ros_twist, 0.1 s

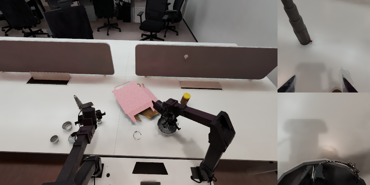R 284 -149 63, 20 -37 -91, -87 -49 1, 2. L 288 381 121, 72 38 -59, 42 -90 -6, 59. Camera -100 75 817, 64 0 -77, 2 -100 2

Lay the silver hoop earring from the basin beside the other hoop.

right_twist: {linear: {x: 0.000, y: 0.000, z: 0.000}, angular: {x: 0.00, y: 0.00, z: 0.00}}
right_gripper: {position: 0.000}
left_twist: {linear: {x: -0.102, y: -0.093, z: -0.158}, angular: {x: -0.44, y: 0.58, z: -0.80}}
left_gripper: {position: 0.060}
